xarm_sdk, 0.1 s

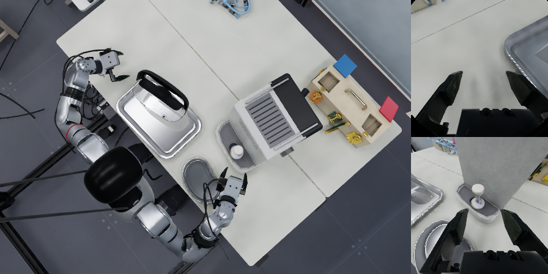R 284 -203 132, 78 43 -46, 49 -87 2, 60. L 256 374 55, 72 -25 -65, -43 -89 -13, 82. Camera 163 -183 1356, 10 11 -99, 74 -67 0
right.set_servo_cartesian([284.2, -202.9, 131.6, 178.0, -62.8, 31.4])
right.set_gripper_position(621)
left.set_servo_cartesian([255.9, 373.5, 54.6, -168.6, -48.6, -34.3])
left.set_gripper_position(850)

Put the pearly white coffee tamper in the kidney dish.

right.set_servo_cartesian([286.9, -191.8, 132.9, 179.7, -64.4, 27.5])
right.set_gripper_position(626)
